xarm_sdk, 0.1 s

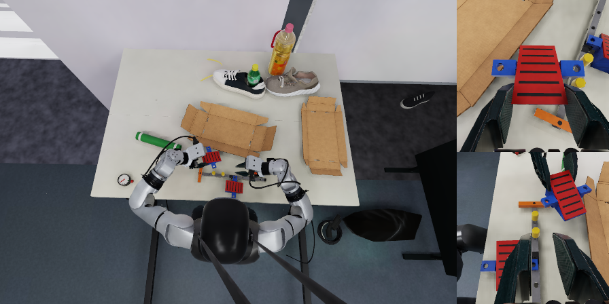R 243 -35 129, 3 88 -47, 100 -3 0, 20. L 292 103 92, 26 -66 -70, -93 -36 -1, 46. Camera 14 4 1000, 33 0 -95, 6 -100 2
right.set_servo_cartesian([243.3, -35.2, 129.0, 179.5, -62.1, 88.4])
right.set_gripper_position(209)
left.set_servo_cartesian([292.2, 103.0, 92.4, -179.2, -45.2, -69.4])
left.set_gripper_position(477)

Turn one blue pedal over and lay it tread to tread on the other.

right.set_servo_cartesian([244.4, -35.1, 133.7, 183.3, -65.3, 85.5])
right.set_gripper_position(275)
left.set_servo_cartesian([290.1, 99.9, 124.1, -180.3, -50.7, -68.1])
left.set_gripper_position(2)
